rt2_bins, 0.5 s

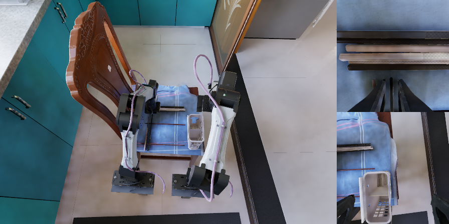R 282 -201 311, 46 -1 -89, -3 -100 0, 90. L 394 95 18, 2 -1 -100, -1 -100 1, 14. Camera -140 -36 970, 50 3 -87, 6 -100 0

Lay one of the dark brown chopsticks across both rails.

0 128 128 128 128 128 128 0 129 126 148 128 128 125 215
